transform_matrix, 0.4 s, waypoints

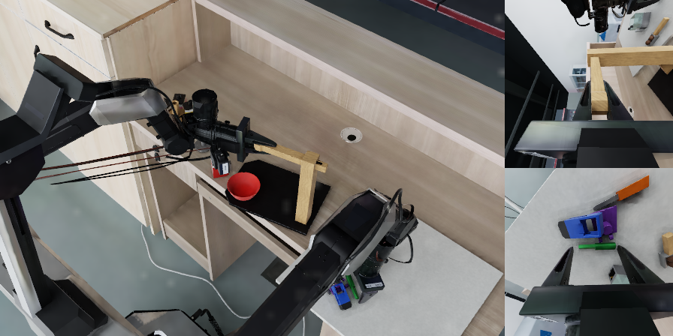R 427 -361 28, -12 9 -99, 60 80 0, 74. L 491 -58 221, 33 -94 0, 1 0 -100, 18. Camera -151 -547 1073, 50 43 -75, 65 -76 0
right matrix: -0.794 0.596 -0.120 0.427 0.589 0.803 0.091 -0.361 0.151 0.001 -0.989 0.028; gripper: 0.074
left matrix: -0.944 0.012 0.329 0.491 -0.329 0.002 -0.944 -0.058 -0.012 -1.000 0.002 0.221; gripper: 0.018

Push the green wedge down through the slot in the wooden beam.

right matrix: -0.795 0.594 -0.126 0.425 0.587 0.805 0.092 -0.359 0.156 0.000 -0.988 0.024; gripper: 0.021
left matrix: -0.943 0.004 0.333 0.491 -0.333 -0.003 -0.943 -0.060 -0.003 -1.000 0.004 0.223; gripper: 0.000
